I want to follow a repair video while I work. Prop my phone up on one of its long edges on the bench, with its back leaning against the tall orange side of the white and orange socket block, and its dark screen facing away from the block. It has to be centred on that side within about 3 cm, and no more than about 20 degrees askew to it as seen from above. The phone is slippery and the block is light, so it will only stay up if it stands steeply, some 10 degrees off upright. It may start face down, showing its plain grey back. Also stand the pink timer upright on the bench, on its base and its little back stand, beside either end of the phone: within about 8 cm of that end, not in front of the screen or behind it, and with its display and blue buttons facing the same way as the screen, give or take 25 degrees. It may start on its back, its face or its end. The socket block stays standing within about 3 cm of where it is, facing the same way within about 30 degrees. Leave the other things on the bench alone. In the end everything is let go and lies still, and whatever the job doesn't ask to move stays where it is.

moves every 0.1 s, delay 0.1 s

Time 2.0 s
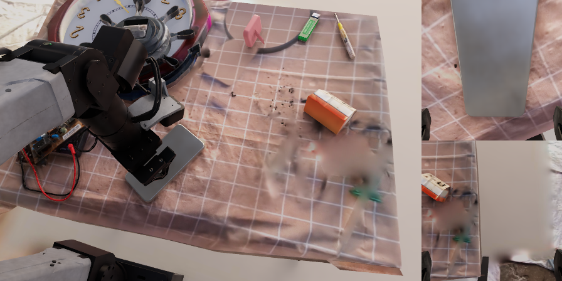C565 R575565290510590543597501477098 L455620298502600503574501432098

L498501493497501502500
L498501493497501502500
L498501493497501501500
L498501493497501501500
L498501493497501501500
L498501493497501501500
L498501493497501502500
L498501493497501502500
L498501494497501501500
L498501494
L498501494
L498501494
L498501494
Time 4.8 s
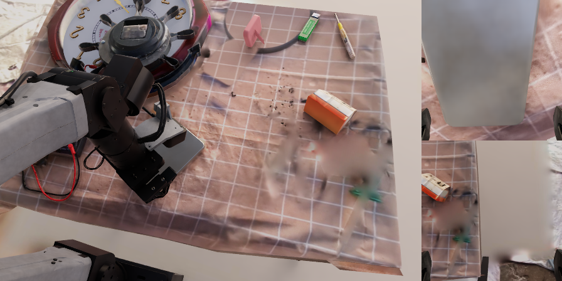C565 R575565290510590543597501477098 L453631292499600496572498431098

R466515501512474487460 L503517514506499499500
R452515504519463481460 L503508513506499499500
R444517507524454476460 L502506511505499499460
R444515512528451474480 L502506511505499499460
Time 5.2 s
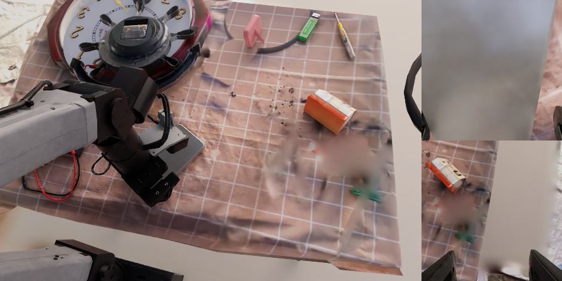C565 R562574288505585552600492503054 L453636293499600497572499431089

R445514517529449472490 L504505508503499498460
R444514519530449472500 L503505506503499498460
R442512519531448472500 L503505506503499498460
R441512518532448473500 L503505506503499498460
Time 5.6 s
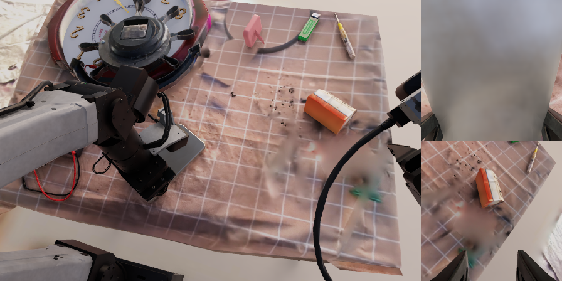C565 R541585287490572569580464549039 L453636294498600498572500431079

R438510516533447474500 L503503506503499498490
R435510514533446475500 L503501506503499498490
R432509512534445475500 L510484505501500494490
R431509511534445476500 L517468504499501490490
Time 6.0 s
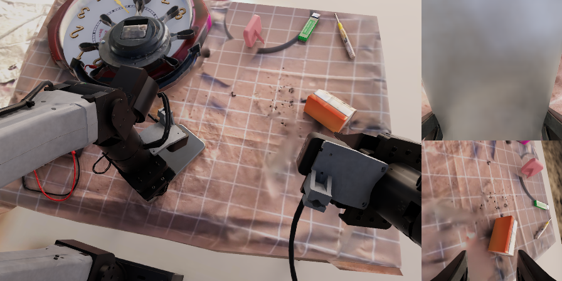C565 R522595288467560573533435569039 L453636294498600498572500431079

R432510510533445477500 L539453503493504479490
R433512508532446477500 L558443503489507468490
R444506506528454482500 L568445497485509462490
R455500503525462487500 L571452488480511460490
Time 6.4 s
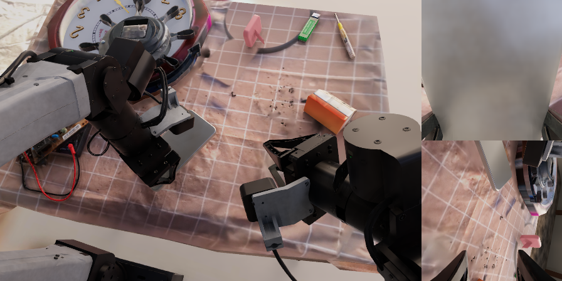C565 R503605289444557560479420557039 L462624296514599492569484429079

R472492502519475494500 L556465484482509468490
R482488502514484498500 L542472486487506475490
R488486502510491501500 L526479491493503483490
R491488501506494501500 L518483495497502488490
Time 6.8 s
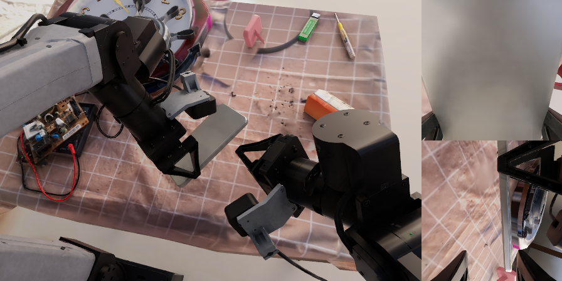C565 R496608289436555554461416538039 L474616294537590475556457429079

R492491501504496501500 L515486499499501491490
R493492500503496501500 L513487501500501492490
R494492500502497501500 L512488502500501492490
R495493501502497502500 L512488502500501493490
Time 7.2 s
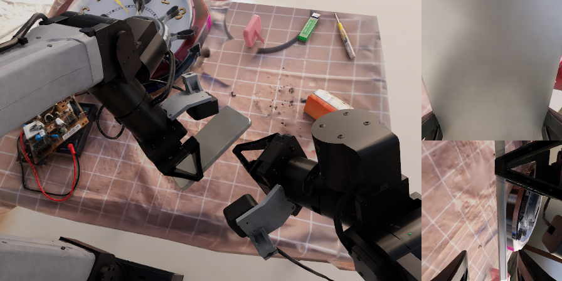C565 R496607289435553554459415535039 L476615292539588472555454430079

R495493501502497502500 L511488503501500493490
R495493501502497502500 L511488503501500493490
R495493501502497501500 L511489503501500493490
R495494501 L511488503501500493490
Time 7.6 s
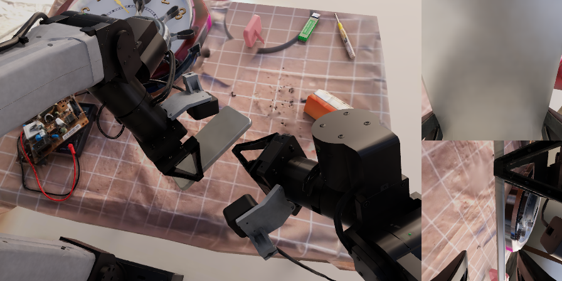C565 R496607289434553554459415534039 L476615292539588472554454430079

R495494501 L511488503501500493490
R495494501 L511489503501500493490
R496493501 L511488503501500493490
R496493501 L511488503501500493490
R496494501 L511489503501500493490
R495493501 L511489503501500493490
R495493501 L511489503501500493490
R496493501 L511488503501500493490
R496493501 L511489503501500493490
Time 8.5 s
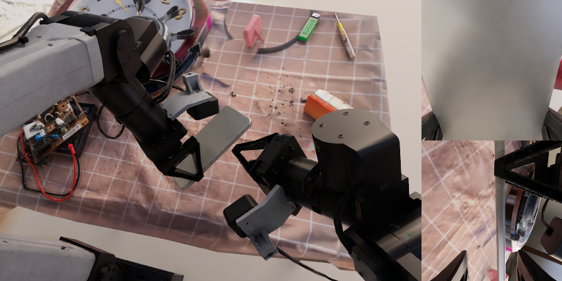C565 R496607289434553554459415533039 L476615292539588472554453430079

R496494501 L510490502501500494490
R495493501 L508491501500500495490
R495493501 L508491501501500495490
R496493501 L508491501501500495490
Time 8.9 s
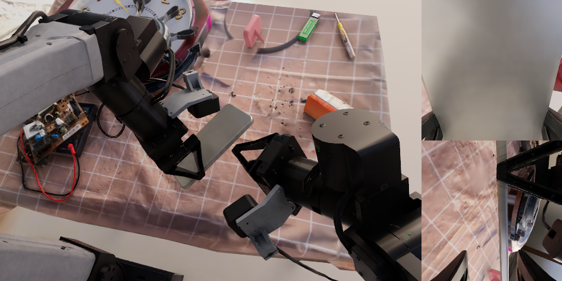C565 R496607289434553554459415533039 L476614292541587472554453430079

R496494501 L508491502501500495490
R496493501 L508492502501500495490
R495493501 L508492502501500495490
R495493501 L508492502501500495490
R496493501 L508492502501500495490
R496494501 L507492502501500495490
R495493501 L506492502501501496490
R496493501 L505494501501501497490
R495493501 L503495500
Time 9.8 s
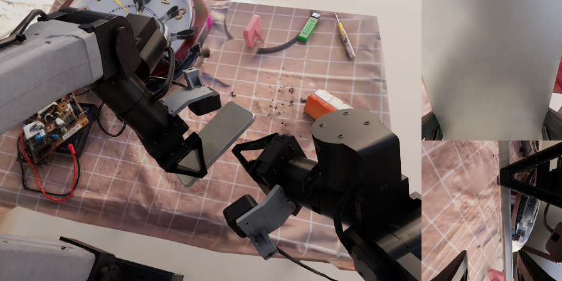C565 R496607289434553554459415533039 L478613293543586473552451430079

R495493501 L503497499
R496494501 L502497499
R496493501 L502497500
R495493501 L502497500
R495493501 L502497500
R496493501 L502497500
R496493501 L502497500
R495493501 L502497500
R496493501 L501497500
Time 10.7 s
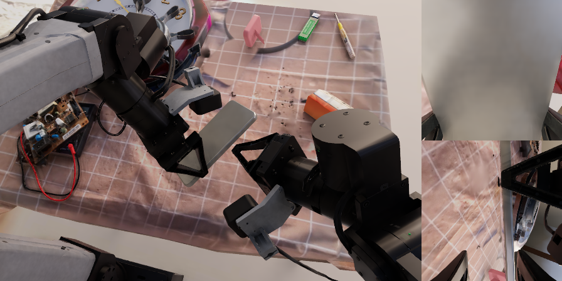C565 R496607289434553554459415533039 L478613293544586472552451430079

R496493501
R495494501
R495493501
R496493501
R496493501
R495494501
R496493501
R493491503
R490489506501498500500
R483492511
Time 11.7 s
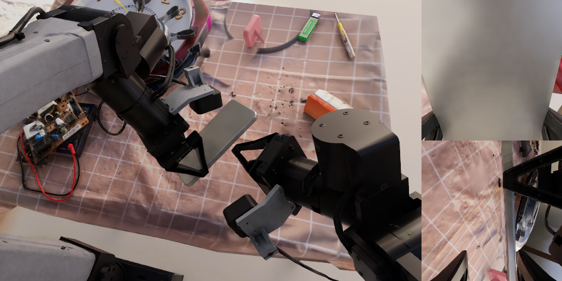C565 R495606290434553554459415533039 L478612293544585472551451430079

R479495514501499499500
R480503516
R481504518
R486499516503502501500
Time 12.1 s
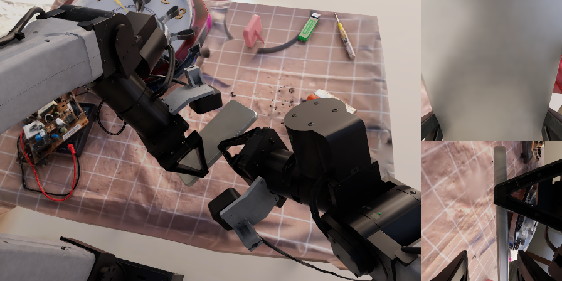C565 R490608292434555551456417533039 L478612293544585472551451430079

R490494513504502502500
R494489510504501503460
R495489508503501503460
R497494505501501501482
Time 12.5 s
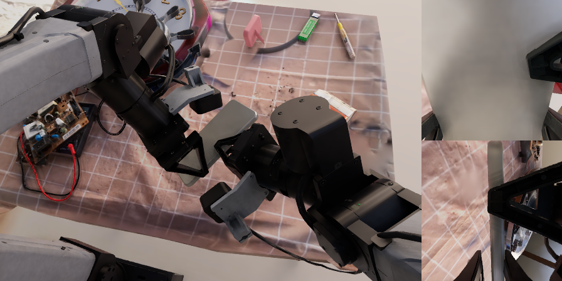C565 R487608295433553552457415530013 L478612293544585472551451429079

R500499503499502500491
R500499504499503500491
R500499504499503500491
R500499504498503500491
R500499503
R500499503
R500499503
R499498503499502501491 L499502500500500501520
R499497504 L498503500500500502520
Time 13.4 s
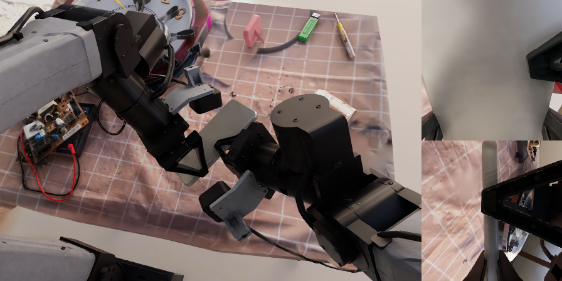C565 R487608295433552552456415529009 L478612293544585472551451430079

R497490505501502503491 L496506499499500503518
R493477507505500505491 L493509499499500506500
R492472509507499506491 L490505500499500506500
R492472509508499506491 L488500502499500506500
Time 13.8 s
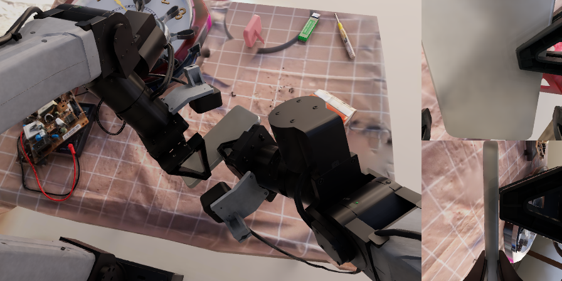C565 R488610295435556552456417534009 L478611293545585473551450429097

R492473508508499506491 L483488506499500506500
R492474507507499506491 L478477509499500506500
R498474504504501506492 L478481506498500506500
R504474500501504506491 L480491499495501507500
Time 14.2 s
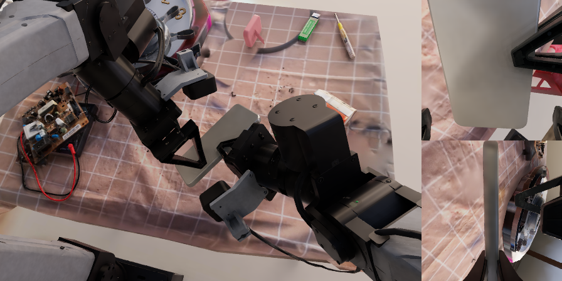C565 R488610295435556552456417534009 L477605297546585476551452428097

R523472488490512507492 L485503492493502507500
R540471477481519507491 L487508492494502507500
R557475472470529508492 L489510495495501507500
R565483469462535508491 L490510497496501507500
